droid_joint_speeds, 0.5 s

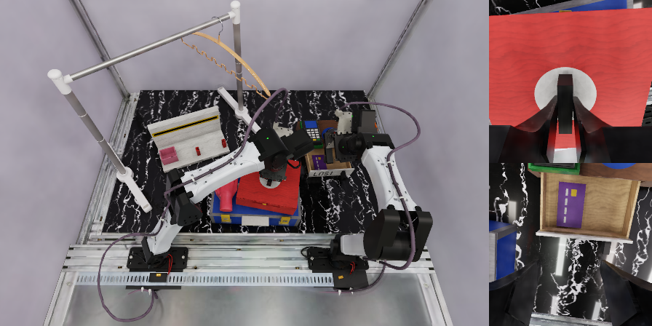R joints -4 78 66 -47 -8 -10, 311 -305 158, 52 9 -85, 15 -99 -1, 67. L joints -64 123 132 -84 -19 -48, 219 -72 196, 41 -8 -91, -23 -97 -2, 14. Camera -171 12 947, 50 0 -86, 0 -100 0

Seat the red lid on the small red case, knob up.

[0.00, 0.00, 0.00, 0.00, 0.00, 0.00, 0.20, 0.20, -0.42, -0.41, 0.03, 0.10, 0.27, 1.00]
